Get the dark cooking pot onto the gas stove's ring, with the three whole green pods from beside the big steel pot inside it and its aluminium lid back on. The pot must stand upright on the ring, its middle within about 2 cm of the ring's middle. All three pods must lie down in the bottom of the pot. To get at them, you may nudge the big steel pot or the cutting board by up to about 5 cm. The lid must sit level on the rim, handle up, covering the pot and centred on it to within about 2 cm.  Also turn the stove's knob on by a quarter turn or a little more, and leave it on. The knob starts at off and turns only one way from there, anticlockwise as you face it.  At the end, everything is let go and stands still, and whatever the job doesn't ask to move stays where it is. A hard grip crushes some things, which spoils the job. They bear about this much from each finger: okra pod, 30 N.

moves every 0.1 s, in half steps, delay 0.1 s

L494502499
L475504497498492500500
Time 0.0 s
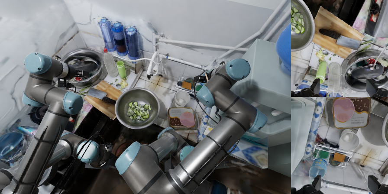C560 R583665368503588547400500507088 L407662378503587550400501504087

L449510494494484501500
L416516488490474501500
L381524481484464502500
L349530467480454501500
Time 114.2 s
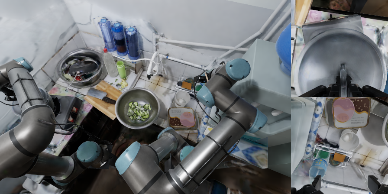C560 R583665368503588547400500507087 L310697360500600500473500404013

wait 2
L502504500
L502510500
L502516500
L502520500
L502522500
L502522502
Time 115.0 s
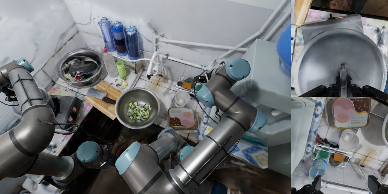C560 R583665368503588547400500507087 L310698360500600500473500404013

L502518502500500500517
L502514502500500500517
L502508502500500500517
L502506500500500500517
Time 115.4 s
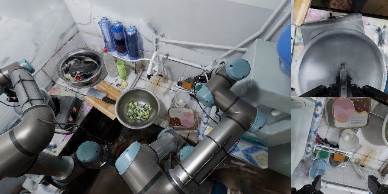C560 R583665368503588547400500507087 L310700360500600500473500404015

L502504500500500500515
hold
hold
hold
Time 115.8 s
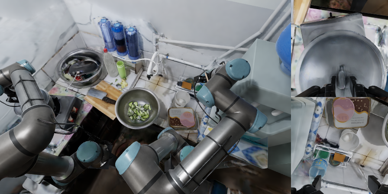C560 R583665368503588547400500507087 L310701360500600500473500404029

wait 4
L506454499
L512410500
L543380505490512503500
L572362509480526504500
L602362511473536507500
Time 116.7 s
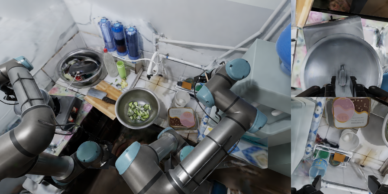C560 R583665368503588547400500507087 L313691361500600498471498404030

L623366515467544510500
L600398510475536507500
L571430505483526506500
L540458501490516503500
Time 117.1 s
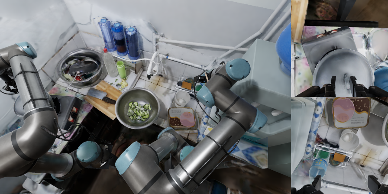C560 R583665368503588547400500507087 L326677363495599486456486411030

L520478499496508502500
L510488499
L504492499
L502494500
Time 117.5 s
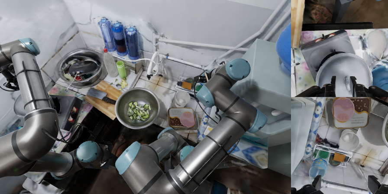C560 R583665368503588547400500507087 L328675363494599485454484413030

hold
hold
hold
hold
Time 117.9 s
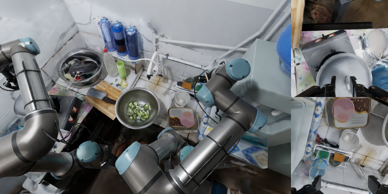C560 R583665368503588547400500507087 L328674363494599485453484413030

hold
L502510504498504500500
L516534512490514499500
L537570524480532501500
L565614534468554502500
L592658541456576504500
L616696540444596507500
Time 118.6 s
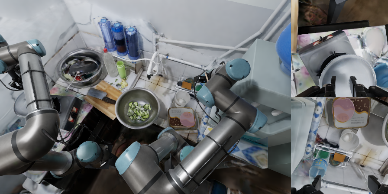C560 R583665368503588547400500507087 L333682366490597478441476423030

L635722531433616509500
L609678520444594507500
L616684506439606510500
L615688487431616515500
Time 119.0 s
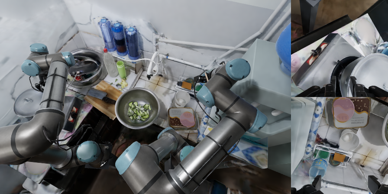C560 R583665368503588547400500507087 L350709369472588461415458468030

L619700471422634520500
L613700455412648525500
L598688443407654530500
L575664438406654534500
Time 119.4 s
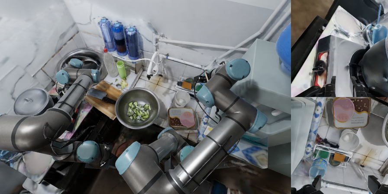C560 R583665368503588547400500507087 L362730366445573459417451525030

L551638439410648538500
L529608446414638541500
L513582456425626542500
L500560468435608541500
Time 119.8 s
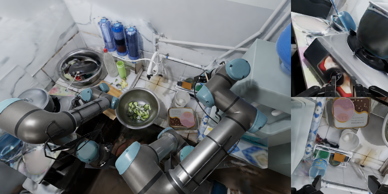C560 R583665368503588547400500507087 L369746359416550480458461582030

L493540479446588535500
L493526489461564527500
L493514493474542517500
L496508497485524510500
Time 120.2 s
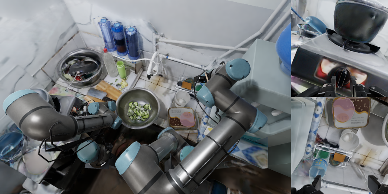C560 R583665368503588547400500507087 L368750357407536503494477597030

L496504499493512507500
L498502498497506504500
hold
hold
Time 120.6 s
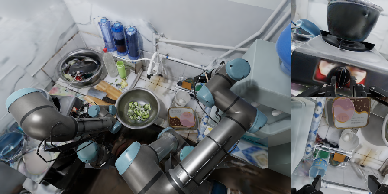C560 R583665368503588547400500507087 L368751357406534507500480598030

hold
hold
hold
hold
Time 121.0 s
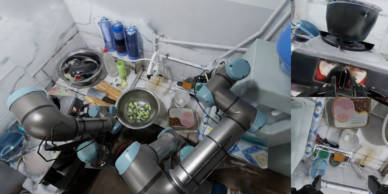C560 R583665368503588547400500507087 L368751356406533507500480598030

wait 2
L498500502
L494502501
L492502501
L490502503
L490502501
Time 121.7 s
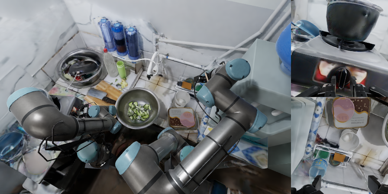C560 R583665368503588547400500507087 L367751357406534507500480598030

L490502501
L492502501
L492502501
L492504501
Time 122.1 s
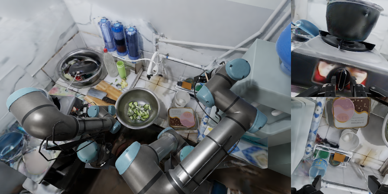C560 R583665368503588547400500507087 L366751357406534507500480598030

L492504499
L492504499
L492502499
L492502499
